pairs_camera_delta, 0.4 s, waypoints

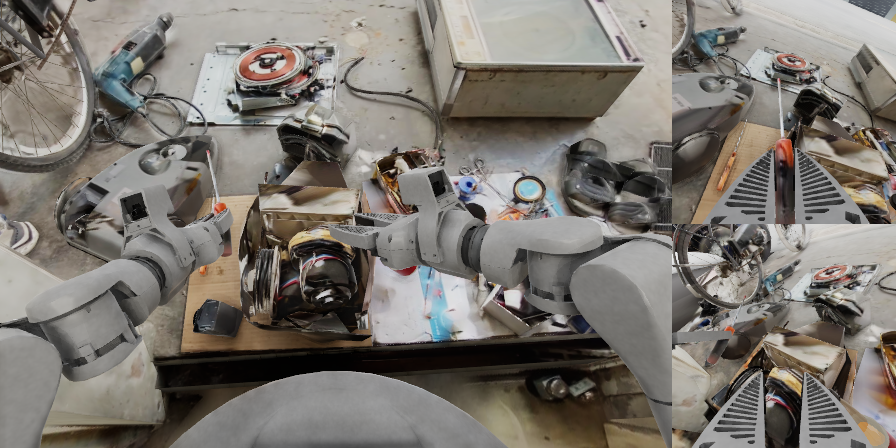R 21 2 639, -61 -10 79, 77 -32 55, 49. L -208 -12 672, 8 -31 95, 95 -27 -17, 24. Camera 827, 0 -49 -87

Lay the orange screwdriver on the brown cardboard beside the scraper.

R: position x=+33 y=-5 z=+2 rotation rx=+10.7 ry=+11.5 rz=-20.3 grip=+7 | L: position x=-49 y=+21 z=+76 rotation rx=-4.8 ry=-6.0 rz=+4.8 grip=-23
